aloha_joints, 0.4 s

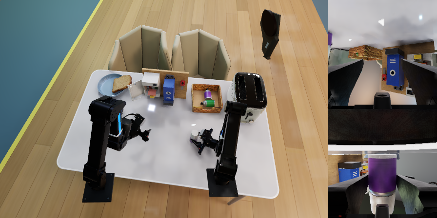R joints -16 169 36 90 -71 -42, 273 -199 43, 52 80 -28, -83 55 2, 47. L joints -21 130 23 71 20 10, 310 78 128, 57 -58 -58, 70 72 -4, 65. Camera -191 -28 1101, 54 0 -84, -4 -100 -3
[-0.367, 2.270, 0.405, 1.247, 0.342, 0.176, 0.78, -0.284, 2.944, 0.621, 1.568, -1.238, -0.735, 0.56]

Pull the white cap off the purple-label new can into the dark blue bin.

[-0.343, 2.165, 0.321, 1.141, 0.444, 0.266, 0.86, -0.170, 2.799, 0.551, 1.527, -1.191, -0.724, 0.02]
